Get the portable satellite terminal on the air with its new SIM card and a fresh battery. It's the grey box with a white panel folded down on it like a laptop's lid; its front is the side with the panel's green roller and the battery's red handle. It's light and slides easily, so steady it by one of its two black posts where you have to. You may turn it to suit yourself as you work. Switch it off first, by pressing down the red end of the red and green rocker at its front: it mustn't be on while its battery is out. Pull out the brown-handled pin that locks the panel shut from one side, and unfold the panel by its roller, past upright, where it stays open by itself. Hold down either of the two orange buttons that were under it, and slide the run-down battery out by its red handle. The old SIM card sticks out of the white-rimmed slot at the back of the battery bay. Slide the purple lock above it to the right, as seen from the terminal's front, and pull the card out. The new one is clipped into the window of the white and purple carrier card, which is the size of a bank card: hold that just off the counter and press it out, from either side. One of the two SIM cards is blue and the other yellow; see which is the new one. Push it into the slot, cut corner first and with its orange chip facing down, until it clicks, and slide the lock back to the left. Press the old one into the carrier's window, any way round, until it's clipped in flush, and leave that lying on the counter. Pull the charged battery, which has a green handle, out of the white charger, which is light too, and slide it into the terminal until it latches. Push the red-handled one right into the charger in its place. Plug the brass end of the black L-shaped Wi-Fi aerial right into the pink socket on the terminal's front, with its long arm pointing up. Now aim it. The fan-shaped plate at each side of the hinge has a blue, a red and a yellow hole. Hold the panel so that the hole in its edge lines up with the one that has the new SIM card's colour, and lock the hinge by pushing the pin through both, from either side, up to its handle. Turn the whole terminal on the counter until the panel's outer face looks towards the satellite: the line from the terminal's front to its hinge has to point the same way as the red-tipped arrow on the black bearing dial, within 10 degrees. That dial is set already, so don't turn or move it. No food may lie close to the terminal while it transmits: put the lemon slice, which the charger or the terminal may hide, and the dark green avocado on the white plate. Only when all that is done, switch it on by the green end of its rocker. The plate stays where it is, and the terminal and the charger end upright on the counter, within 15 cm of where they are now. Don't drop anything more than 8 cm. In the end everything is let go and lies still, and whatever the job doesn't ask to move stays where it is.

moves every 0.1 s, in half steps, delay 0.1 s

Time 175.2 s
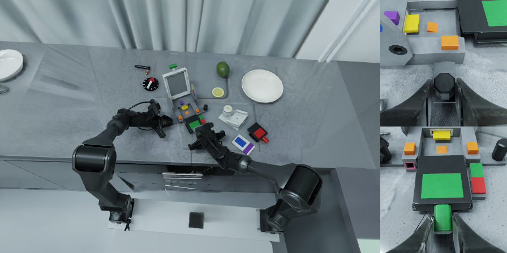C562 R511711358465561571590500544017 L480712373569565532542500409018

L498502504
L498502504
L498502502
L498502502
R496500504
R493500509
R493500511
R491502515500502500490
R491502517
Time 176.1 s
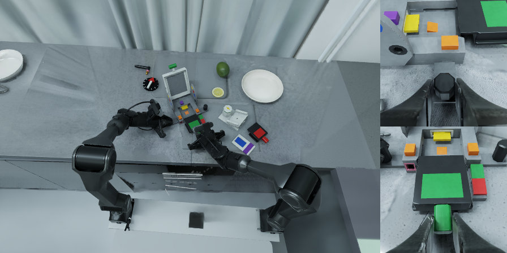C562 R511711359465561571590500544017 L480712373569565532542499409018

R491502515
R495500510
R499500508
R499500506
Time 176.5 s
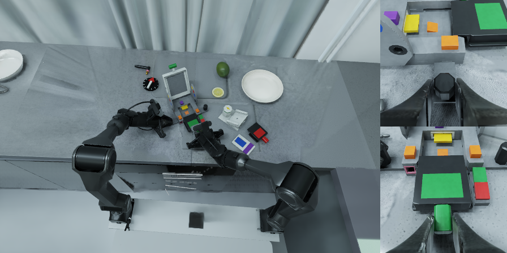C562 R510712360466561571590500544017 L480712373569565532542499409018

R499500506
R498500504
hold
hold
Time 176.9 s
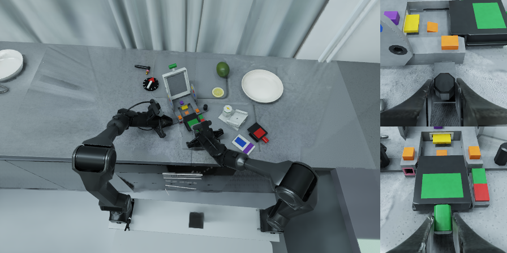C562 R509712361466561571590500543017 L480712373569565532542499409018

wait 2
R498500500
R496500502
R496500504
R497500506
R497500506
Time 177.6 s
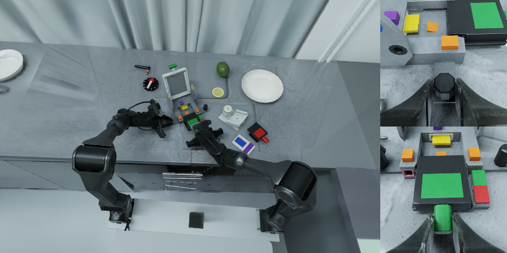C562 R509712362466561572590500543017 L480712373569565532542499409018

R494502504
R496500502
hold
hold
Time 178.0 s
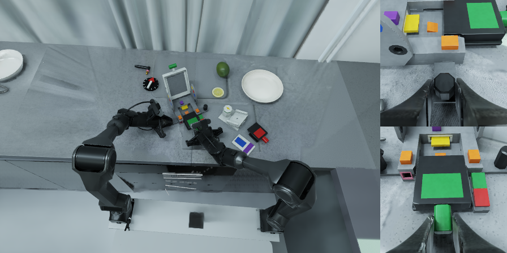C562 R509712363467561572591499542017 L480712373569565532542499409018

R496500498
R496500498
hold
hold
hold
